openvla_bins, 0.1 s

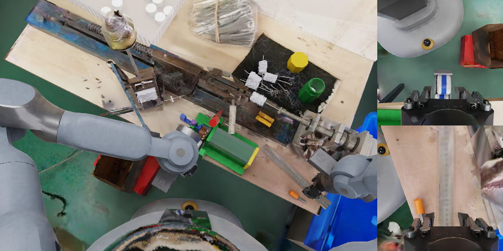R 383 195 1013, 0 27 96, 70 -68 19, 45. L -17 126 990, 3 22 97, -86 -50 14, 44. Camera 1044, 0 -27 -96

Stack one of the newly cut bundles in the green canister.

129 126 121 128 128 128 116 127 128 129 129 126 127 39
